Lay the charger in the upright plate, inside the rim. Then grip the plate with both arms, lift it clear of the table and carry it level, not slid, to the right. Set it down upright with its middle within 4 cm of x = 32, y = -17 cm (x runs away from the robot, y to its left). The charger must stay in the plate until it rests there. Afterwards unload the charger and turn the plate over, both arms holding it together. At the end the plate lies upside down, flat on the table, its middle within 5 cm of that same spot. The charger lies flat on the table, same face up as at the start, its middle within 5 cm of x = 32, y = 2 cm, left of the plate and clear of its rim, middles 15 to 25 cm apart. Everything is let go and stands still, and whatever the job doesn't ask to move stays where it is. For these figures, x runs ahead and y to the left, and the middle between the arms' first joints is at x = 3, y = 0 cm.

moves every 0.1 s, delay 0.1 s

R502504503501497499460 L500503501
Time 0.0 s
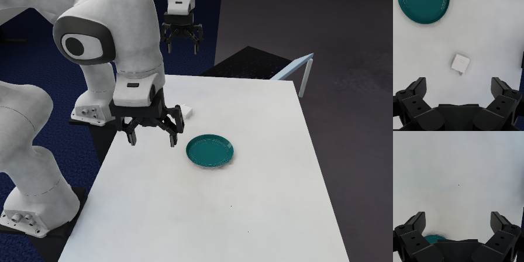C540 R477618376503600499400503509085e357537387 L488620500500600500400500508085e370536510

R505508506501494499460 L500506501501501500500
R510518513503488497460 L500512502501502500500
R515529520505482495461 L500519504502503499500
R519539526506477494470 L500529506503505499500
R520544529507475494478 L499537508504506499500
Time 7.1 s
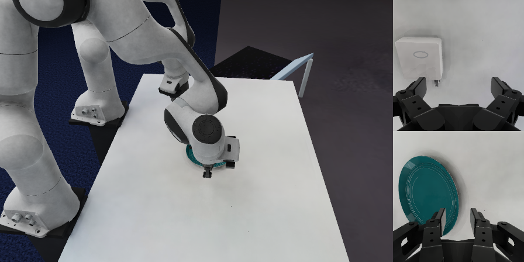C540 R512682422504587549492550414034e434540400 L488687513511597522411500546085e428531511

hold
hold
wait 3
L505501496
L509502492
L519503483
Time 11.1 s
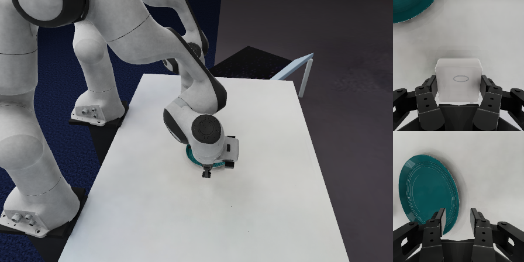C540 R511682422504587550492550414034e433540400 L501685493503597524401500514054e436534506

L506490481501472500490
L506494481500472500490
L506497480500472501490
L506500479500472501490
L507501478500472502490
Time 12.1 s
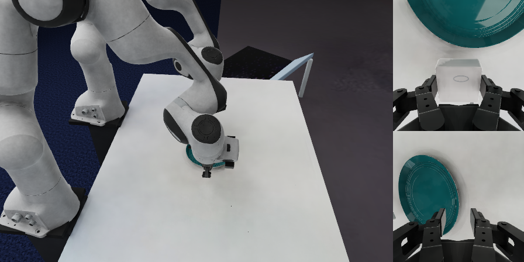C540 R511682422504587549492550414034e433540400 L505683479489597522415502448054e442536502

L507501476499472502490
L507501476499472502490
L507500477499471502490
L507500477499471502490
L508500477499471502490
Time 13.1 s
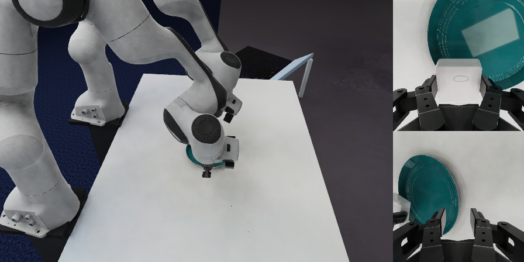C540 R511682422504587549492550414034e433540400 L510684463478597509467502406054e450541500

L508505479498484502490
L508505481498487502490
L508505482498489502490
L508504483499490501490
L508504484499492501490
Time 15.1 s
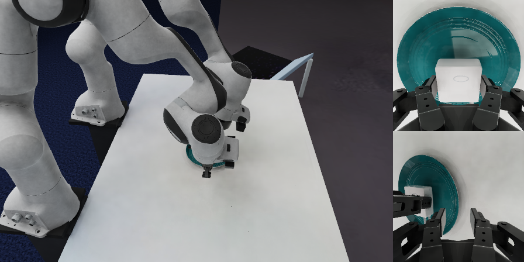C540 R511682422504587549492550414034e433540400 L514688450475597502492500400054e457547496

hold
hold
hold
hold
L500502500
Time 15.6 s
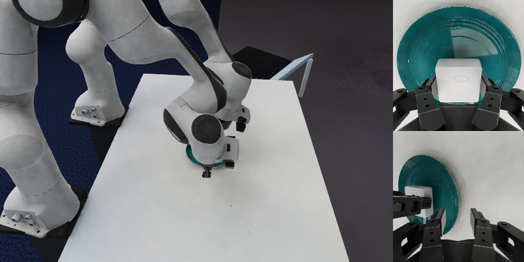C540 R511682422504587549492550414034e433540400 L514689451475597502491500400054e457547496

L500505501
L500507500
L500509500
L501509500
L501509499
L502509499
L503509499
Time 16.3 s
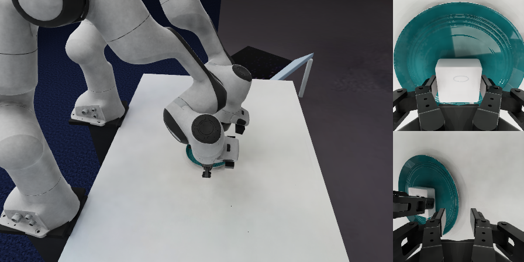C540 R511682422504587549492550414034e433540400 L513691451473596503491500400054e458548496

L504507499499500497522
L504507499499500497522
L504507499499500497522
L504507499499500497516
L504506498499500497507
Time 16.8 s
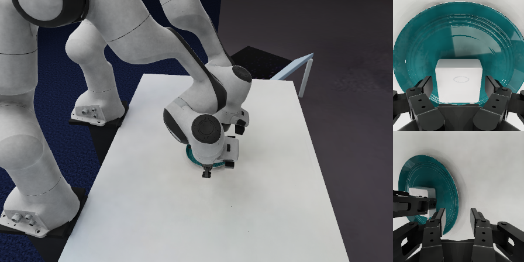C540 R511682422504587549492550414034e433540400 L513692451473596502491500400076e459549496

L502504499
L501503500
hold
L499500502
L499499502
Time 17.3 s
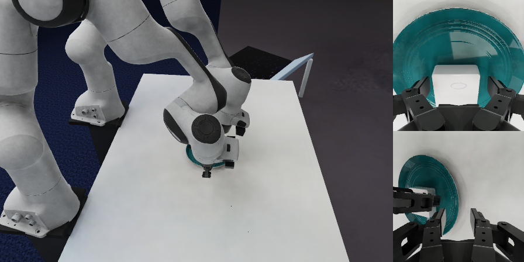C540 R511682422504587549492549414034e433540400 L514693450475597501491499400076e460549496

L498499502
L498499502
L498494502
L499489501
L500480505499499499500
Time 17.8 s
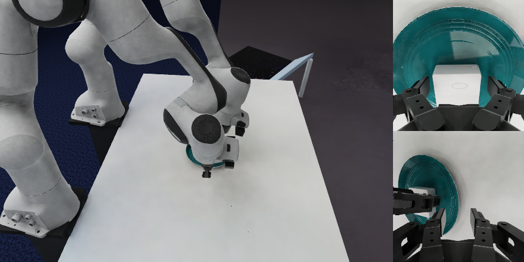C540 R511682422504587549492549413034e434540400 L514693450475597502491499400076e459549496

L500472508496499498500
L500471517490498497500
L499472525484497496500
R500502502 L498479534478497494460
R500503503 L497486540476497493460
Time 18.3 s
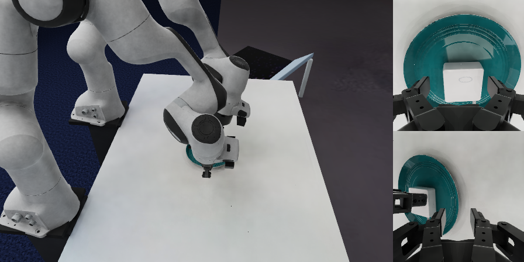C540 R511682422504587549492549413034e434540400 L517686455480597490492488401073e454545501

R501506507 L496493542475497492461
R502509511 L496498540475497491470
R503511514 L497501535476497491480
R505512515 L498501529479498492489
R507511515 L500501522482499493500
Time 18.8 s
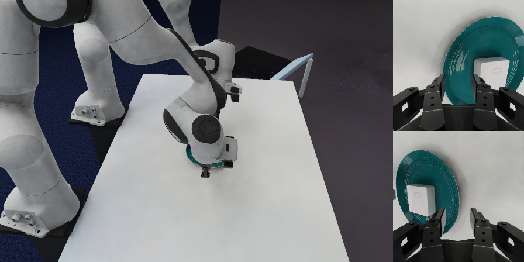C540 R510685424502587549492549413034e435541401 L516686472491591461494460409034e450542514

R508508511 L501501509487499495500
R508510510 L502505497491500497500
R508511509 L502507488494500498500
R507511508 L502507485495500499500
R507511507501500498494 L503507485496499499494
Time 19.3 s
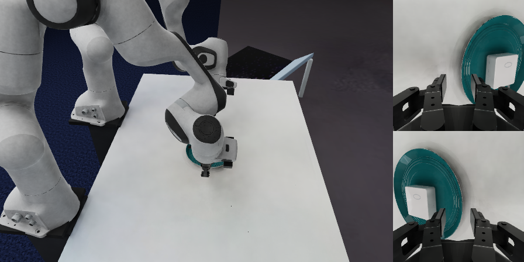C540 R510688427502587549491549413034e437543404 L516688476494588453492453412034e451543521

R507511507501500497494 L503508487496499499494
R508508506501500497500 L504506489496499499500
R508508506501499497495 L504506489496499499495
R508508505501499497495 L504505489496499499495
R508507505501499497492 L505505489497499499492
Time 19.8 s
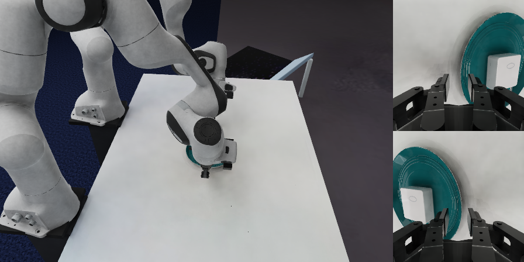C540 R510691428501588548490548413022e439545405 L515691474495588453492452412023e453545522

R507507505501500497500 L505505489497499499500
R507505504501500496500 L505503490497499499500
R507504504501500496500 L505501491497499500500
R507502503502499496500 L506500492496499500500
R507501503502499497500 L506499492497499500500
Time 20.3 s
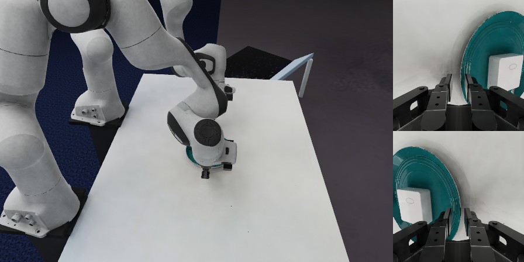C540 R510692429502588548490548413018e440546406 L515692474495588453492453412018e454546522

R507501503502499497500 L506499492497499500500
R507501503502500497500 L505499493497500500500
R506501502 L504500494
R504501500 L502500496
R502501499 L501500498
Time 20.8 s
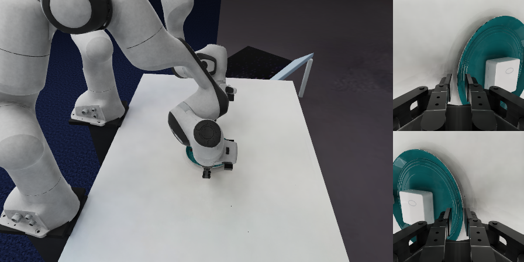C540 R512692430504587550492550414018e440546406 L517693472496587451492451413018e455546523

hold
L499498500
L498498500
L498498501
L498498501
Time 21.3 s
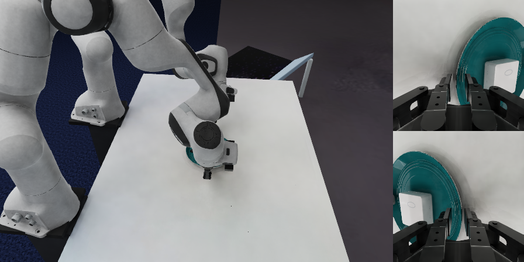C540 R512693429504587550492550414018e441546406 L517693471495587450492450414018e455547523

L499498501
L499498502
L499498502
L499498502
L500498502
L500498502
L499499502
L499499502
hold
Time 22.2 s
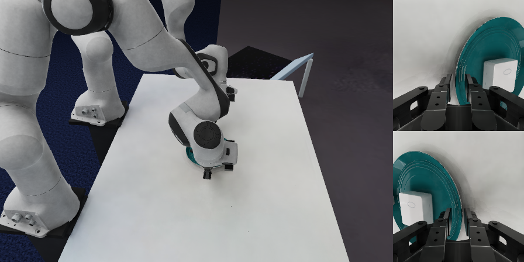C540 R512693429504587550492550414018e441546406 L517692472495587450492450414018e455547523

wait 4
L498500500501502504500
L498498500501504508500
L501498500502506511500
R500499500 L505499500503507512500
L507500498503505509500
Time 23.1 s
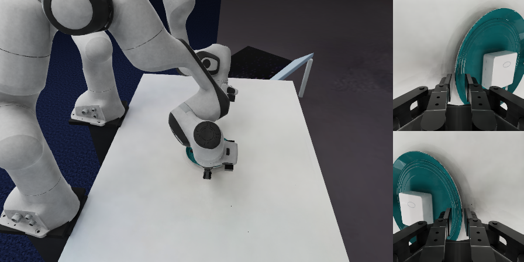C540 R512693429504587550492550414018e441546406 L515691472485585450492448415018e455546522

L507503498503503506500
R500499502500500500482 L505506496503501503482
R500500504500500500482 L504508495503500502482
R500500504500500500485 L503509495502500502485
R500499508501499500494 L503507491502500502494
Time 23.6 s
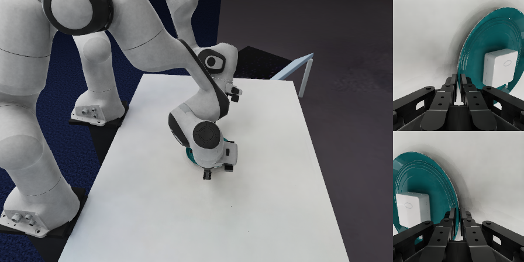C540 R512693428504587549492549413005e440546405 L516691473481585451492449414004e456546521

R501495507501500500494 L503503490
R501492507501500500494 L503500490
R501485506 L503493489
R500477505 L502485488
R495469500 L497477483
R490462495 L492469478
R482460486 L483467469
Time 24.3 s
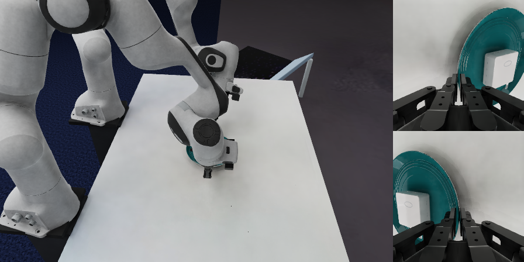C540 R512690427505588548492548413005e438544403 L516687472480585451491449414004e453544519

R474460480 L475468463
R467466475 L467474458
R463471472 L463479455
R469478480 L469485463
R469482479 L470490462
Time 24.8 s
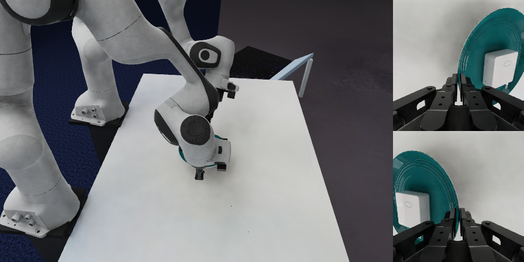C540 R503681416505588548491548413005e429537396 L508679461480585451491449415004e446539513

R470485478 L470493461
R475488481 L474496464
R473489477 L472498460
R472490474 L471499457
R475490478 L474499461
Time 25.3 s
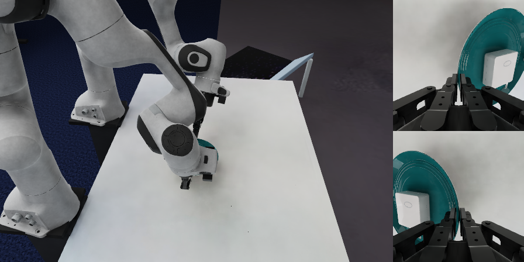C540 R494680405504588548490548413005e422533389 L498678450479584451491448415004e441536507

R473490476502498499495 L472499459
R472490474502498499495 L471499458
R475490478502498499495 L474499462
R473491476503498499495 L472499459
R472491475503499499495 L471499458
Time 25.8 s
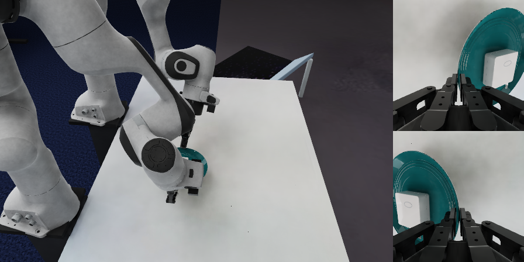C540 R484680394504588547490547412005e417531383 L488678438478585451491449415004e438535503

R475491479503499499495 L475499462
R473493477503499499494 L473501460
R472495476503498498494 L472503459
R478495482503498498494 L477503466
R478501482503498499494 L477509465
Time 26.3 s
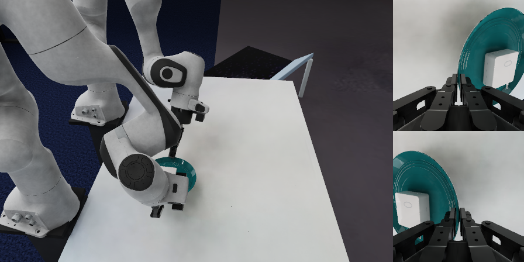C540 R475681382504588547490547412005e412530378 L479678427479585452491450414004e438535499

R478506481503498499494 L477515465
R483505487503498499494 L482514470
R484511487503498500494 L483519470
R486514489503498500494 L485521472
R488516489503499500495 L488521473
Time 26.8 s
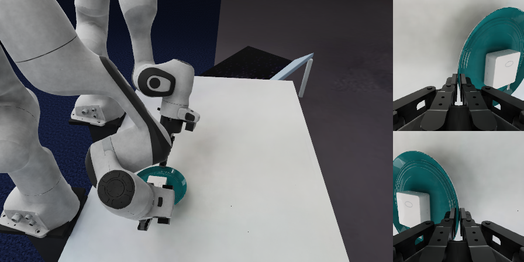C540 R468684376505588547491547412005e412530376 L472682420479586454490451413004e441537496

R492513492503499500495 L491517476
R496512496503499500495 L496517479
R501511499503499500495 L500516483
R504509501503499500495 L503514485
R505509502503498500495 L504514486
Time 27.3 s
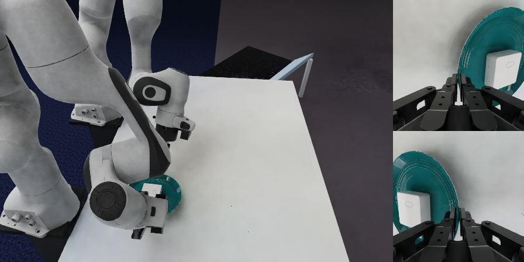C540 R465689373505588547491547412005e418532377 L469688418478586454491451413004e448541496

R505509503503498500495 L504514487
R505510504503498500495 L504513487
R505510504504499500495 L504513488
R504509504504499500495 L504513488
R504509504504499500495 L504512487
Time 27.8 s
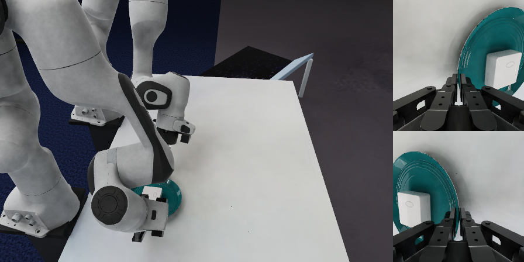C540 R465692373504588547491547412005e423533379 L469691418478586453491451413004e452544496

R504506504503498500495 L504510487
R500500500500500500495 L500500500500500500496
R500500500
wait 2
R500501501
R500503501
R500504501
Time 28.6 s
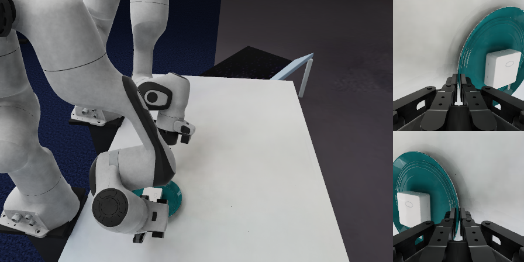C540 R465692373505588547491547412005e424534379 L469691418478586453491451414004e453544496

R500505502
R500503501500500500514 L500499500500500500514
R499502501500500500508 L499497500500500500509
R499498500501500500512 L499494501500500500514
R498495498 L500491503
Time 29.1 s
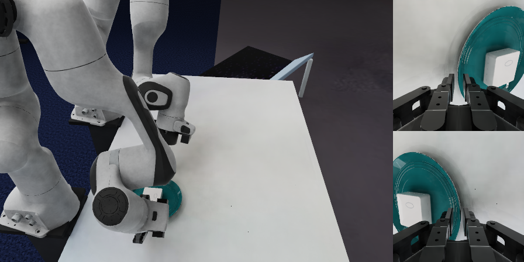C540 R465692373505588546491547412014e424534379 L469691418478585453491450414013e452543496

R498491496501500500508 L501488505500500500510
R498488495501499500505 L502486507500500499505
R497486494501500500507 L502485507501499499507
R496485495 L501486507
R495490499503499500500 L500488502504499498517
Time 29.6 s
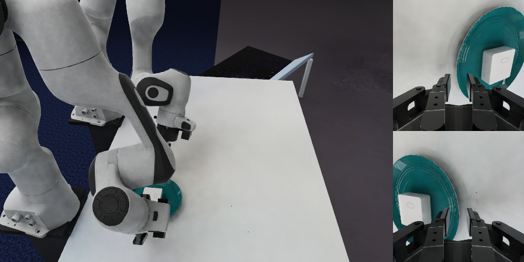C540 R466690371505589546491546412026e422533378 L470687419478585453491450414026e448541496

R495495503505499501500 L499490496507498497514
R494498504504499501500 L498491486512498495540
R493499505504498502500 L497492478518498493540
R493499504504498502500 L498495468521497490540
R494499504504498502500 L500496461521497488533
